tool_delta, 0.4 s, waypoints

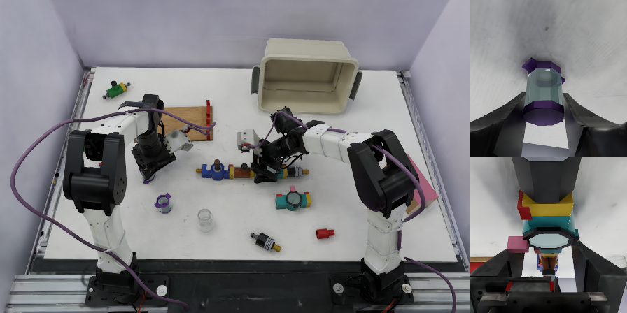R 72 924 522, -69 72 -1, 1 0 -100, 63. L -251 917 513, 0 100 0, 52 0 -86, 34. Camera 954, 1 85 52, 100 -1 0

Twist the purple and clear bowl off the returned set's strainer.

R500500500500500500458 L500500500500500500520
